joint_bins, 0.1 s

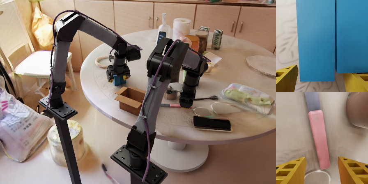R joints 4 116 82 -48 -9 -113, 401 -204 33, 12 17 -98, 87 45 18, 44. L joints -25 107 70 -53 -21 -87, 326 171 46, 16 32 -94, 88 -47 -1, 61. Camera -427 -637 730, 61 54 -57, 66 -75 0

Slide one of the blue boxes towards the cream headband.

128 130 128 129 128 128 117 130 128 128 129 128 130 169
